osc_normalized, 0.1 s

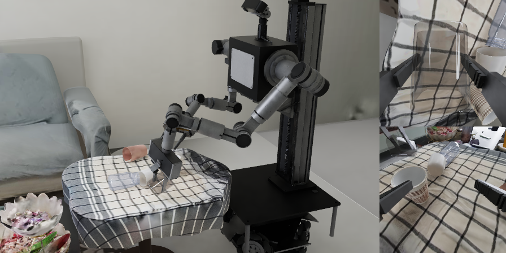R 412 -91 119, 71 49 -51, 56 -83 0, 92. L 531 177 69, 11 -30 -95, 29 -90 32, 60. Camera 943 1677 880, -32 -88 -34, -94 34 0

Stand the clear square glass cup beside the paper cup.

[0.017, -0.027, -0.008, -0.037, 0.056, -0.013, -1.00, -0.026, -0.010, -0.006, -0.046, 0.056, 0.054, 0.59]
